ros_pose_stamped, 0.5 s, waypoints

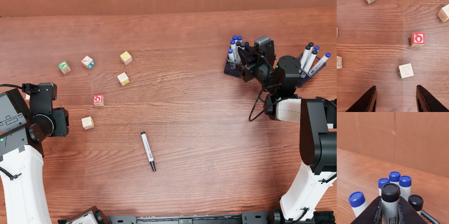R 510 -192 129, 87 44 -20, 45 -89 0, 14. L 296 345 185, 56 -1 -83, 0 -100 1, 35. Camera 29 32 896, 35 2 -94, -3 -100 -3
right_pose: {position: {x: 0.5103, y: -0.1923, z: 0.1295}, orientation: {x: -0.755, y: -0.181, z: -0.613, w: 0.147}}
right_gripper: {position: 0.0138}
left_pose: {position: {x: 0.2961, y: 0.3445, z: 0.1846}, orientation: {x: 0.955, y: -0.001, z: 0.296, w: 0.004}}
left_gripper: {position: 0.0355}

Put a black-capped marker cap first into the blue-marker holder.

right_pose: {position: {x: 0.5005, y: -0.1991, z: 0.0925}, orientation: {x: -0.779, y: -0.177, z: -0.585, w: 0.138}}
right_gripper: {position: 0.0083}
left_pose: {position: {x: 0.2963, y: 0.3445, z: 0.1847}, orientation: {x: 0.955, y: -0.001, z: 0.296, w: 0.004}}
left_gripper: {position: 0.0357}
